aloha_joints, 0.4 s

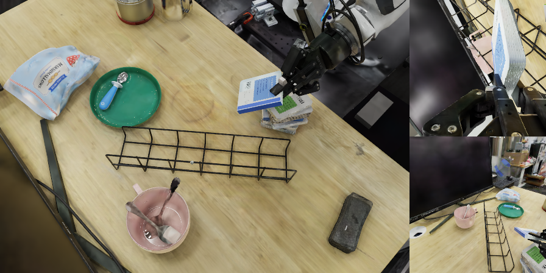R joints 11 -7 41 -167 -115 122 103, 380 201 157, 93 -8 -35, -27 47 -84, 13. Camera 774 402 757, -30 -34 -89, -75 66 0
[0.201, -0.119, 0.724, -2.912, -2.010, 2.131, 1.792, 0.15]

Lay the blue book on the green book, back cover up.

[0.279, -0.153, 0.791, -2.961, -1.911, 2.134, 1.790, 0.00]
